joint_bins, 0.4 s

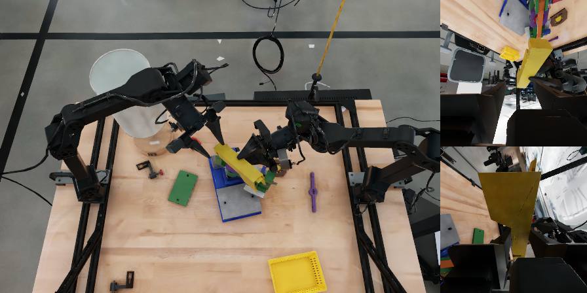R joints -19 84 48 28 -47 -78, 26 -32 281, -45 89 -12, 23 24 94, 28. L joints 25 101 104 -64 49 -127, 41 41 322, -57 -60 -56, 73 -68 -1, 45. Camera -271 15 1049, 40 1 -92, 1 -100 -1

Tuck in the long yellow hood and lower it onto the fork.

132 137 133 142 122 121 0 128 128 128 128 128 128 148
